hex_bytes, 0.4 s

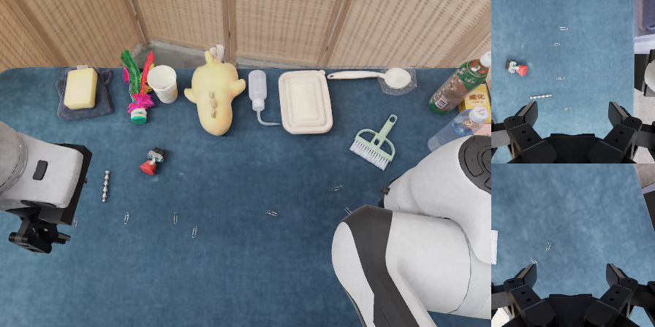R 242 630 120, 2 100 2, -42 2 -91, 85. L -269 529 128, 1 100 -1, -12 -1 -99, 85. Camera 834, 0 93 36, 100 0 0

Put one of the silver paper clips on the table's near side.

7355DEC248027F2B43000800800800800800800005
